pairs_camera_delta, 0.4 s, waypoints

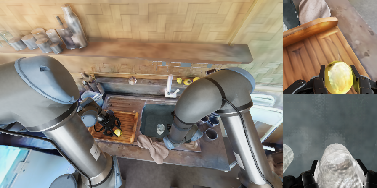R 271 297 998, 4 58 82, 100 3 -7, 61. L -157 268 842, 53 72 45, -56 69 -46, 42. Camera 1055, -4 -58 -82

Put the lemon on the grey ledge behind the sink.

R: position x=+0 y=-1 z=-2 rotation rx=+0.6 ry=+0.0 rz=+0.7 grip=+26 | L: position x=-13 y=-59 z=-31 rotation rx=-0.7 ry=-8.2 rz=-2.7 grip=-40
